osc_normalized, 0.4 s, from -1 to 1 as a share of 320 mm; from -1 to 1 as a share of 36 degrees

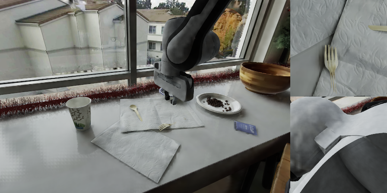R 468 -22 123, -2 0 -100, 96 -29 -2, 29. Camera 169 423 405, 62 -63 -46, -70 -71 2

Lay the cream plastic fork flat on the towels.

[-0.033, -0.037, -0.007, -0.002, 0.003, 0.054, 0.21]
